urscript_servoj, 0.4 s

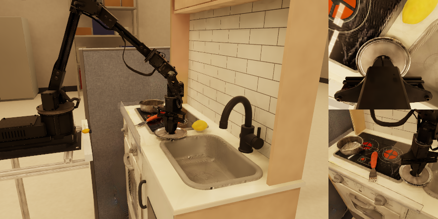R joints -17 22 19 3 48 -51, 308 -96 24, 0 -1 -100, 53 -85 1, 3. Camera 74 -732 287, 30 91 -29, 95 -32 0
servoj([-0.2949, 0.3796, 0.3353, 0.0444, 0.8292, -0.8900])
rq_move(239)

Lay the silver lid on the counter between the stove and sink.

servoj([-0.2914, 0.3906, 0.3407, 0.0360, 0.8236, -0.8780])
rq_move(255)
